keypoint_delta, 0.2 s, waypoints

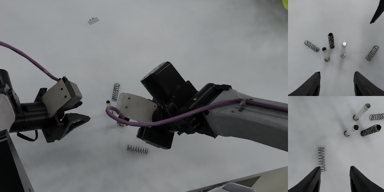R -1 717 360, -46 85 25, 26 -14 96, 35. L -144 699 392, 74 54 40, 47 1 -88, 40. Camera 815, 0 85 53, 100 0 0

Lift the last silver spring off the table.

R494514497517509476516515486 L490493489514483479520485492
